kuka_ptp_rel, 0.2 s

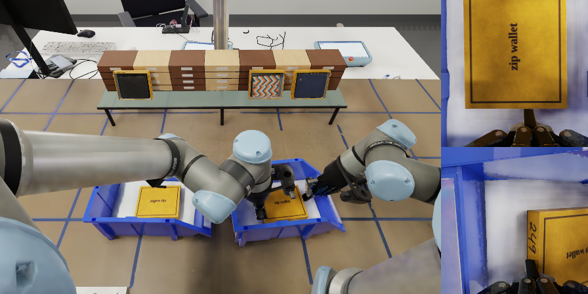R joints 67 -92 140 -125 -67 -212, 356 -263 64, -5 44 -89, -10 89 45, 0. L joints -131 -111 -115 -38 84 43, 319 -113 65, 1 -16 -99, -99 -11 0, 0. Camera 0 0 759, 62 0 -78, 0 -100 0

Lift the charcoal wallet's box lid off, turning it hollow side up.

R: PTP_REL {A1 -0.07, A2 -0.05, A3 -0.14, A4 -0.07, A5 -0.08, A6 -0.04}
